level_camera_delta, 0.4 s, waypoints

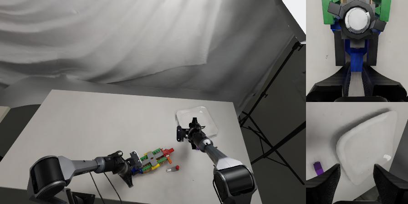R 252 810 451, 22 82 53, 4 -55 83, 54. L -101 895 252, 17 98 9, 47 0 -88, 18. Camera 919, 2 77 64, 100 -3 0

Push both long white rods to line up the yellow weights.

R495505475464497489502 L524494508506491492512
